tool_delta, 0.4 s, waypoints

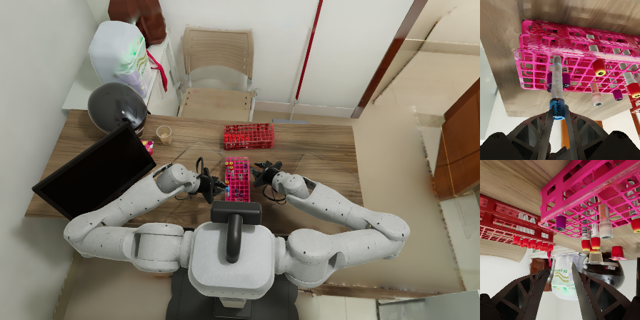R 70 1105 587, -55 51 66, -75 4 -66, 29. L -46 1117 486, 71 69 14, -19 -1 98, 15. Camera 1263, 1 87 49, 100 -1 0

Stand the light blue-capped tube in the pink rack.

R500499501500500500501 L529500528500503499485
